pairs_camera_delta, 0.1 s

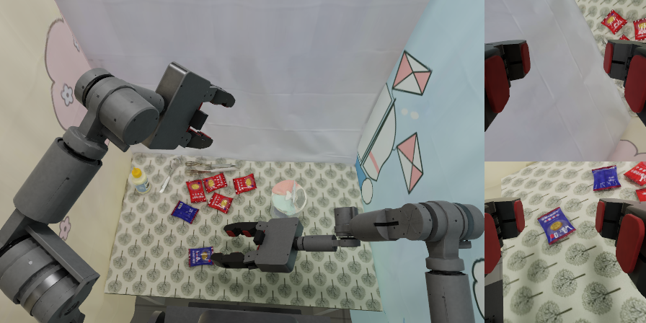R -67 297 1142, -81 15 56, 34 -66 67, 105. L -74 -117 898, 31 -2 95, -54 82 19, 106. Camera 1261, 0 -49 -87

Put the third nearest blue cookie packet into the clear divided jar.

R: position x=-8 y=+9 z=+9 rotation rx=+1.0 ry=-2.4 rz=-0.5 grip=-1 | L: position x=+4 y=+1 z=-2 rotation rx=+0.0 ry=+0.3 rz=+0.0
